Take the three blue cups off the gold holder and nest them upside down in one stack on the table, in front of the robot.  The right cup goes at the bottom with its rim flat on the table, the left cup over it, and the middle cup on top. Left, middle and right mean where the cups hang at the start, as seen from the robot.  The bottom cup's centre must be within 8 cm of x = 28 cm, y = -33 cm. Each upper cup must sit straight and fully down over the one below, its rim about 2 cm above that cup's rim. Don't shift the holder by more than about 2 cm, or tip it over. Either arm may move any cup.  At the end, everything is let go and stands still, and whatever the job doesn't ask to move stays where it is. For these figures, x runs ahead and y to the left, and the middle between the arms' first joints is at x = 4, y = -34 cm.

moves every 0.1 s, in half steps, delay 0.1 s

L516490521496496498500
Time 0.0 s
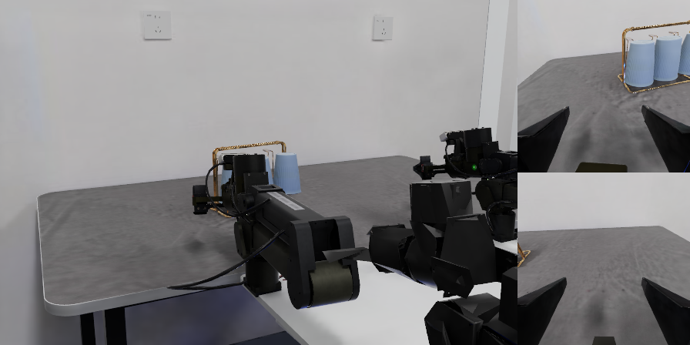C514 R616585594464524590593504536094 L479587533461525589592508538094

L530480540494492494500
L534456554500486496500
L528440560506482494500
L517456541507486493500
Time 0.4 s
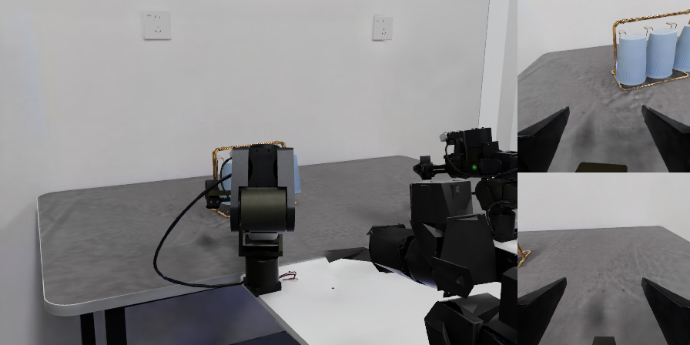C514 R616585594464524590593504536094 L486585542458533585591509541094

L520464539505488492500
L531468549500488493500
L541464562497488492500
L540466563499486491500
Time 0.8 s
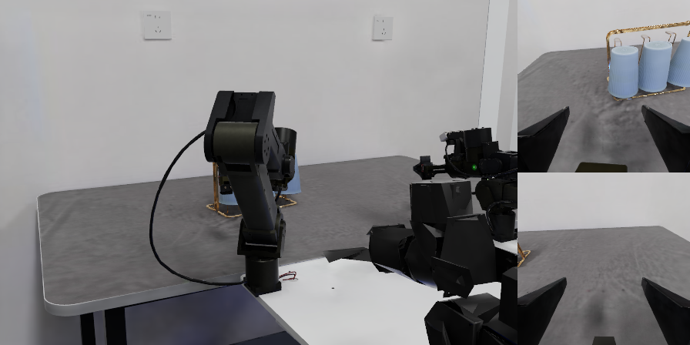C514 R616585594464524590593504536094 L492581550455536582589507546094

L540472560496486490500
L542476559495486492500
L542478559495486492500
L541482557495486492500
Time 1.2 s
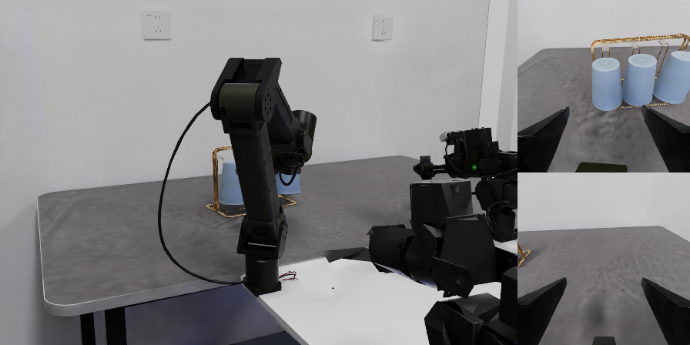C514 R616585594464524590593504536094 L500577562451542577585505552094

L541486557493488493495
L541488557493488493495
L541490557493488493495
L541490557494488494500
